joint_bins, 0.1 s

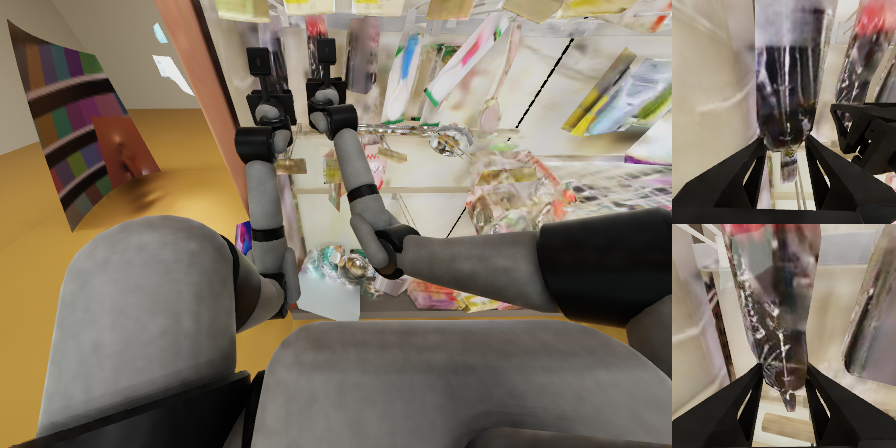R joints -23 -36 -15 -89 -18 31 9, 725 98 182, 98 18 11, 19 -98 0, 44. L joints -13 -2 6 -135 2 52 -2, 647 206 171, 99 0 11, 0 -100 0, 43. Torso joints 548. Base. Camera 65 61 289, 70 0 -71, -1 -100 0

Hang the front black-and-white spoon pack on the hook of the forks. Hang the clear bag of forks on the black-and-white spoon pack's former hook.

126 128 130 131 128 125 128 112 128 128 128 128 128 128 128 108 128 128 128 128
